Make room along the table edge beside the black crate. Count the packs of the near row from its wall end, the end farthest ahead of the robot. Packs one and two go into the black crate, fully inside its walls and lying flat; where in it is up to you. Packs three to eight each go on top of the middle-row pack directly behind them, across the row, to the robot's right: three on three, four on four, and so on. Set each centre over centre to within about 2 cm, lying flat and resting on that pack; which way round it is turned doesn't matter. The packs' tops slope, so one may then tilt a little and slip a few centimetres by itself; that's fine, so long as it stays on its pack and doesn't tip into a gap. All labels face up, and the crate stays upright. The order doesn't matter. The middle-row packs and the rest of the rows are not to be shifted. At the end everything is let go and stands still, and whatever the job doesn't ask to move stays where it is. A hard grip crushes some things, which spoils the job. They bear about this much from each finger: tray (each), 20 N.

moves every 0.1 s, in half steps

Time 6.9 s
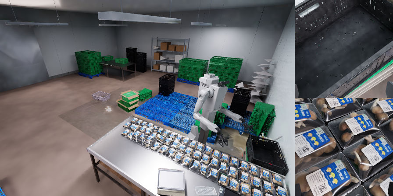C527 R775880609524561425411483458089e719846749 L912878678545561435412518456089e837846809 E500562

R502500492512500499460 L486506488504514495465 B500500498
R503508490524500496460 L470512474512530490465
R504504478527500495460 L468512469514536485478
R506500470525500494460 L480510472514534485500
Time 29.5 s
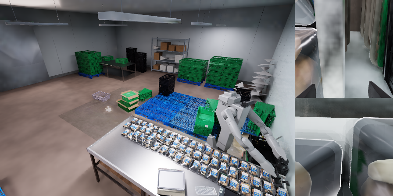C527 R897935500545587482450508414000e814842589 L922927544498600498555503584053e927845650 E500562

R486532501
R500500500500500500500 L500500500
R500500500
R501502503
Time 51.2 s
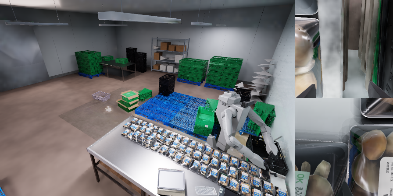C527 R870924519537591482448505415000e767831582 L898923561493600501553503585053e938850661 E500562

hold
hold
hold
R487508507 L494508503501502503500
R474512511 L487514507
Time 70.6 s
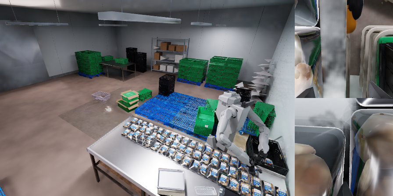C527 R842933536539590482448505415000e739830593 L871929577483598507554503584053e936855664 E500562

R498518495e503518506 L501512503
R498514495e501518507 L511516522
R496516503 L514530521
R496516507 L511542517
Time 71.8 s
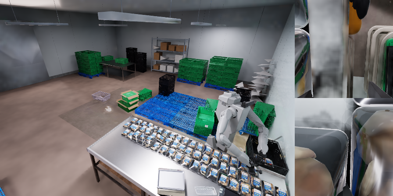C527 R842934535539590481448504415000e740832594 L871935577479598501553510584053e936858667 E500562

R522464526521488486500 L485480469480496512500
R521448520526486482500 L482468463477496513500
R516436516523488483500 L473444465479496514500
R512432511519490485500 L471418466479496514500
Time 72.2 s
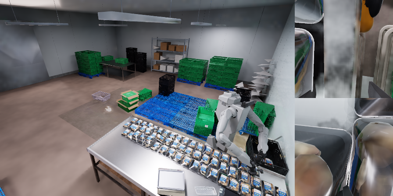C527 R842926535545589492453516413000e738828593 L870933575476597493551519584053e938858669 E500562

R510428524515492490500 L470394479484498512500
R511426538509496491500 L475382491489498508500
R518452542508496493500 L484416491493498505500
R519482536508496493500 L489454483491500504500
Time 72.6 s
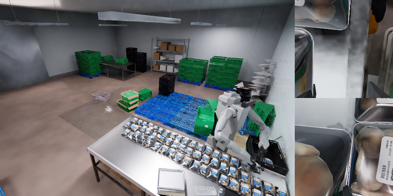C527 R840914534547588494455518413000e732822594 L867917575473595488549524583053e943855670 E500562

R524502536510496494500 L489482483493500505500
R526504537510494494500 L490488485495498504500e494508499
R527502535510494494500 L491486484495498504500e494508499
R527500535508494493500 L488486484495498504500
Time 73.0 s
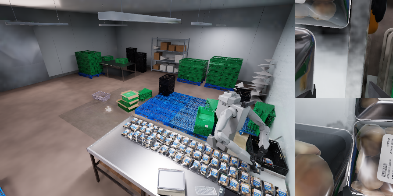C527 R839914534546588494455518413000e732822594 L868917574472595489548524584053e943856670 E500562

R528498533508496493500 L485488485494500503500
R526498532508496493500 L485486485493500505500
R525498534510494494500 L485486485493500505500
R525498534510494494500 L485486485493500505500
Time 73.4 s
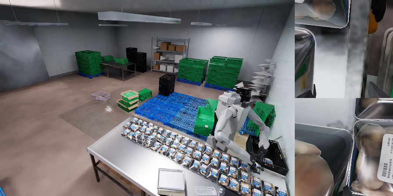C527 R839914535546589494455518413000e732822594 L868917574472595489548524584053e943856670 E500562

R526498532508496493500 L485484485494500503500
R528498531509496491500 L485484485494500503500
R526498532508496493500 L486484483493500505500
R513498509511494492500 L470484459493500505500
R501498485511494492500 L457484433493498505500
R493498462508494493500 L441478416493498505500
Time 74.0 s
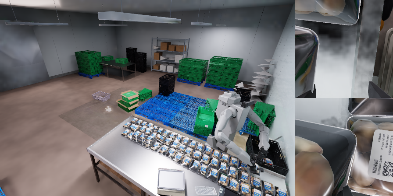C527 R837915532546589497456520413000e733822594 L867919571473596489547523585053e940856668 E500562

R495496454506494494500 L439474412491500504500
R498496458507494492500 L441472416491500504500
R501494460507494492500 L441474416492500507500
R502494458507494492500 L441476416492500507500
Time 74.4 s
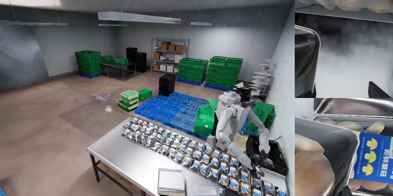C527 R828916518545589498456520412000e737822591 L860918556473596488547524585053e927854657 E500562

R502494455507494492500 L439478415493498505500
R514494478507494492500 L448476440493500505500
R513496475505494491500 L448478440493500505500
R510500469505492491500 L449486431494500506500
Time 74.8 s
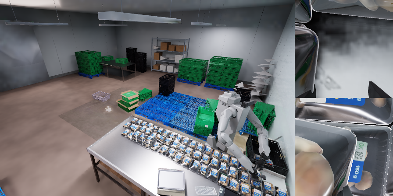C527 R824915507546589498458520412000e741822588 L854918545474596487546524585053e917851649 E500562

R511504472507494492500 L450486429494498506500
R519522485506494494500e541532492 L455498448494500506500
R528538495506494494500e544542494 L462516461492500507500
R534550516508494493500 L475522475494500506500
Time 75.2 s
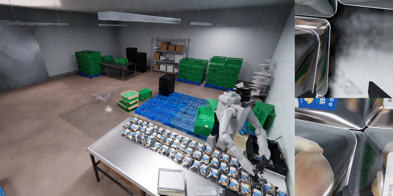C527 R821918498546589497458519411000e748825586 L851922537473595486545525586053e906849644 E500562

R534548530510494494500 L481518485
R519524503506496494500 L490500506499502502500
R503510474503498495500 L498490524503502499500
R498508470499498497500 L506492531
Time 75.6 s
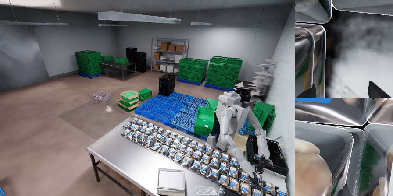C527 R821924497548588500459522411000e753829585 L849922539473595487547525585053e906849644 E500562

R494498465495500502500 L520496531505500498500
R487494466494502503500 L530496532509500496500
R489458474494504503500 L527470521508498498500
R496426486 L516442509
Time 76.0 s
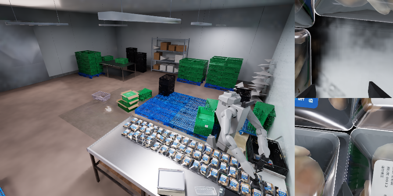C527 R822921494546589499459520411000e755828584 L852919545474596492548520585053e912849646 E500562

R500396496 L504414500
R493382487e449460506 L504396493
R491424488e468480505 L506432494
R492476498 L505474496
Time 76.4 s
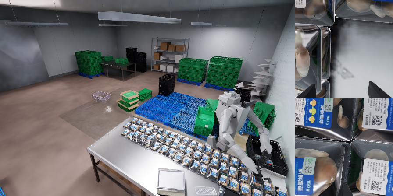C527 R821900490547588495458518411000e748820585 L851902544473596490548522585053e917845645 E500562

R492508502 L506502501
R499518511 L509512505
R503506504 L507506504
L506504501
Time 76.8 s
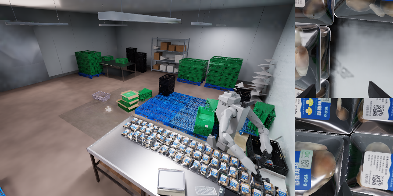C527 R819903492546589497458518411000e747821585 L851903544474596490548522585053e917845645 E500562

L504502500
hold
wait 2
R501502528497500501500 L498502524503500499500
R499502556496502503500 L496502550506502501500
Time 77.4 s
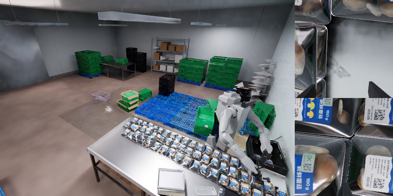C527 R823902495546589495458516411000e744821586 L852902546474596492547520586053e918846646 E500562

R504502582499502502500 L496504566508504502500
R477514581499506506500 L495510568510502503500
R474516573498506508500 L496508562510502503500
R484510576497504505500 L493506562509504505500
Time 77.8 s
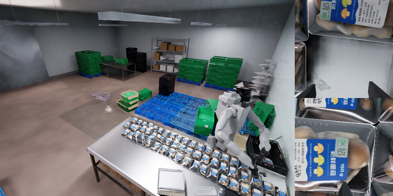C527 R821903509543590491455513412000e732819593 L851903559472596498548516586053e925849651 E500562

R490506577497504505500 L492504564507504504500
R493506580497504505500 L493506567507504504500
R491508554 L498506545505502503500
R488510555500502504500 L498506545506502501500
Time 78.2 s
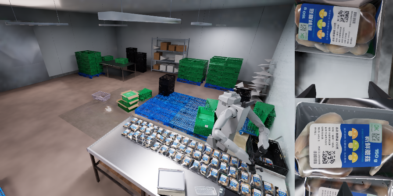C527 R822903522541590488453509412000e724817598 L850903570470595503550513586053e930852656 E500562

R485508560496506507500 L493504555508502502500
R493504580497504505500 L493504567510504503500
R493510560 L495508547507502504500e524500515
R490510556500502504500 L496508545505502503500e526498514
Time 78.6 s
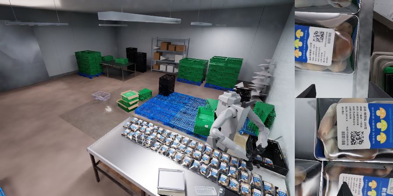C527 R822903533539591485451507413000e719816602 L848904580468594509551509585053e933854660 E500562

R488508560496504507500 L497502551506504501500
R493506580497504505500 L496496557505504503500
R493508555 L496500541
R490530547 L496524537505502503500
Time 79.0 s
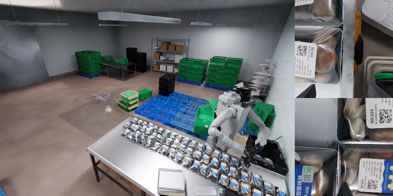C527 R821904545535592482448503415000e715814606 L847903589467594513553507585053e937854664 E500562

R490546544498502504500e493498505 L491542541508502502500e508508514
R493552555e494502506 L490552544508502502500e508510515
R499530540 L495534527
R503522504 L497528501
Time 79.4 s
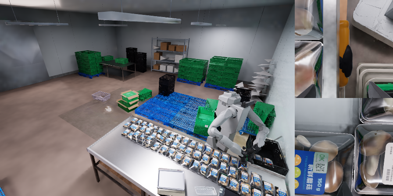C527 R820913554533593482448502415000e714815607 L846912597467592518554503584053e938856666 E500562

R496538495503502499500 L495536493
R494544494 L495540493
R497540501 L495538497
R501530507 L488526500
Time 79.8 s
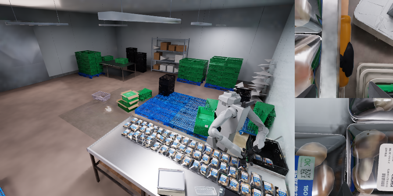C527 R819918552533592481446502416000e715817606 L847918596467593518552503585053e937857667 E500562

R500524504503498499500 L490520497
R497520496 L491518495
R496520495 L493518496
R496520498 L492518498
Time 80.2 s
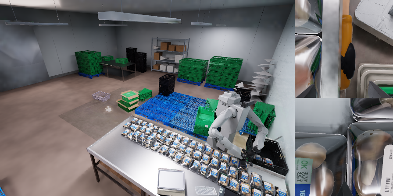C527 R819921552534592482447503415000e716818606 L847921595466592518553503585053e936858667 E500562

R496522503 L493518496
R497522501 L493518496
R498516499 L492512498
R497510501 L492506498
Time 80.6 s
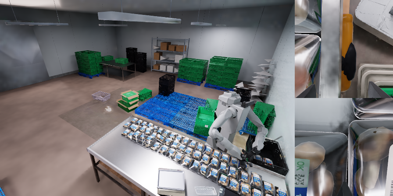C527 R818923552534592483447503415000e717819606 L847923595466592518552503585053e935859667 E500562

R498506499 L494502499
R498504499 L495502497
R498504499 L495502497
R498504499 L495502497
R498504499 L496502500
R498504499
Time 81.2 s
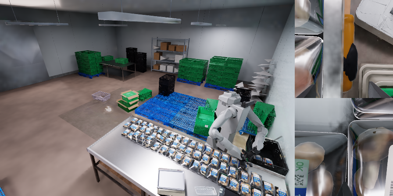C527 R818924552534592482447503415000e717819606 L846923595466593517553503585053e934859667 E500562

R497504501
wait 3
R499518497501498498500 L504512497
R499536497502498496500 L508522493
R496546498 L506528494
R500546504504498500500 L500528496
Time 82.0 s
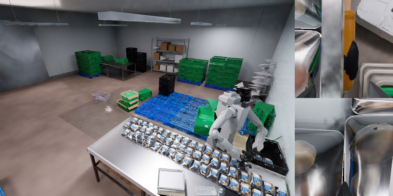C527 R818930551535592484448505415000e718821605 L847927594466593517553504585053e933860667 E500562

R502536501 L493520492
R501526494 L487512486
R500518496 L499510502
R498516499 L512514520
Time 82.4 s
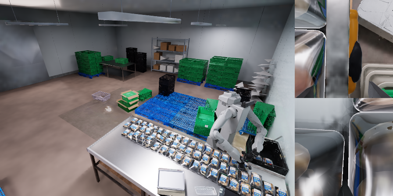C527 R818934551536592485449506414000e720824604 L845929593466593517553504584053e931861666 E500562

R497514501 L515528519
R496512503 L513542514
R498510504 L507532504
R498510504 L503518499497498501500
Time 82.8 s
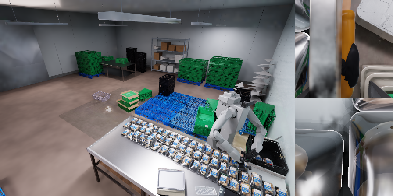C527 R818935551536592485449506414000e721824604 L846933595465592517553505584053e932862668 E500562

R501508510503500499500 L501508494495498502500
R508506515 L499506490494496503500
R517506527504498497500 L492500482492496507500
R525506541505498498500 L488496475492494507500
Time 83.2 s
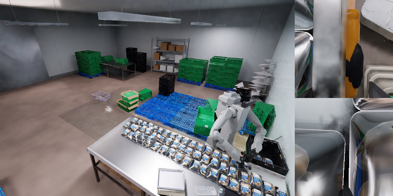C527 R818935551535592483448504415000e721824604 L845935594463592514552508585053e932863669 E500562

R526494539509496496500 L489494474489494508500
R528482536514494492500 L494494474485492508500
R526464528522490485500 L489482466481490510500
R523448521528488481500 L486470463480488512500
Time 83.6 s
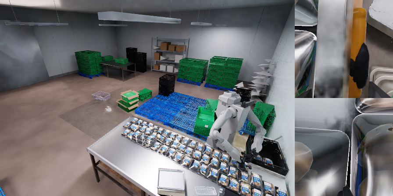C527 R819931551538592489451510414000e719822604 L845935593460591507549514586053e933864672 E500562

R516436518527488483500 L480444462480490512500
R508432514521490486500 L473418462480492512500
R505430528514494492500 L471394478484494509500
R501426544510496494500 L473380492489496508500
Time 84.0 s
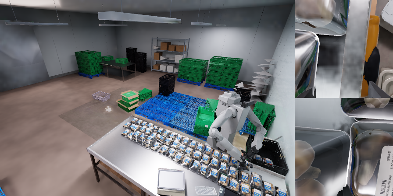C527 R816918550543590497454518413000e716816605 L842923592456590500545522587053e936863673 E500562

R511452547510496494500 L484416491493498505500
R516482538510496494500 L491458479491498504500e500498496
R524500536510496494500 L494484478492496502500e494504499
R526502537511496492500 L494490481494496503500
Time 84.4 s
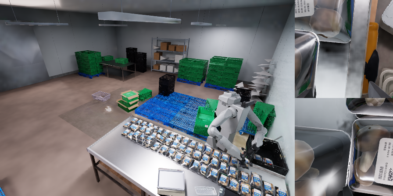C527 R815914551542590496454518413000e713813607 L841916592455589499545523586053e938862673 E500562

R526502537511496492500 L492488482494498503500
R526500537510496494500 L493486480494498503500
R526500537510496494500 L493486480494498503500
R526500537511496492500 L493486480494498503500
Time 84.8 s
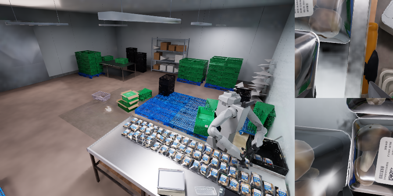C527 R815914551542591496454518413000e713813607 L841916592455589499545523586053e937862674 E500562

R526500537511496492500 L493486480494496503500
R526500537513496493500 L493486480494498503500
R515498510513494493500 L479486455494496503500
R503498486513494493500 L467486427494496503500
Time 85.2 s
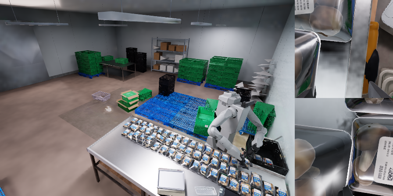C527 R814914550543590498455519413000e713814607 L841917592456590499544523587053e937863673 E500562

R495498463508494493500 L453482411493496505500
R493498458508494493500 L446474407492496507500
R496498461508494493500 L449474413493496505500
R499500461507494495500 L449476413493496505500
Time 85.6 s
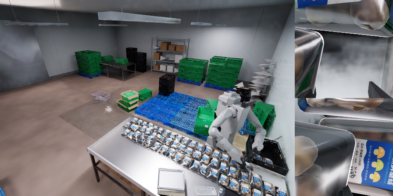C527 R807914536542591499456520412000e716814605 L835918576457590498542522588053e925861662 E500562

R499500461507494495500 L449476413493498505500
R499500456508496493500 L447476412493496505500
R510498478508496493500 L454474434493496505500
R510502478508494493500 L454476434492498507500
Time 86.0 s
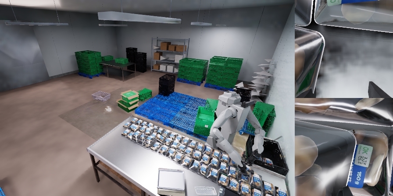C527 R801914525542591499456519412000e720815601 L829918565457590497542523588053e914858654 E500562

R509506471509492491500 L453482427493498505500
R510506469507494492500 L454482425493496505500
R520522484506496494500 L463496443493498505500
R529540497508496493500 L471514457492500507500
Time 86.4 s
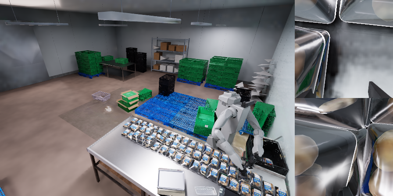C527 R797917515542591499457519412000e724818598 L826920555457590496541524588053e905856649 E500562

R535546515509494491500 L481522472494498506500
R539538525508494493500 L484516482495498504500
R519520503507496495500 L494500503499500502500
R503512479505498496500 L505492521502502501500
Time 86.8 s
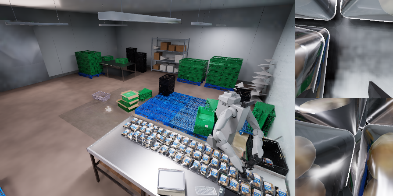C527 R797922513543590501458521412000e728821596 L825923555456590496541524588053e903856649 E500562

R497508471e525524491 L509492525504502500500
R492498464495500502500e516518495 L520492531508502498500
R482498465494504503500 L528494531507502495500
R485482485 L526478519505500496500
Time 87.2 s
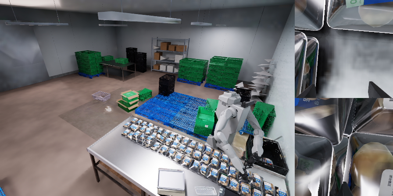C527 R797922508543590500459520411000e731823595 L826921560457590500544521587053e907856650 E500562

R493454492 L515460506
R501428498 L506434497
R498410492 L505422496
R495404488 L503418495
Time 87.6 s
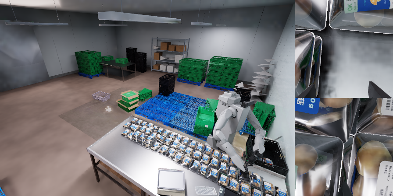C527 R797910509543590501458520411000e728819596 L827909561458591501544520588053e912854649 E500562

R495412493 L504424497
R497450496 L508458498
R499480497 L511486497
L507500499
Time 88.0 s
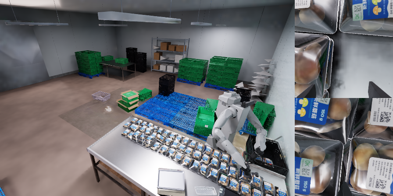C527 R797899507544590499458519411000e724814597 L826900560457590499544521587053e914851648 E500562

R496504503 L506504501
R496504503 L506504501
L504504500
L503502499
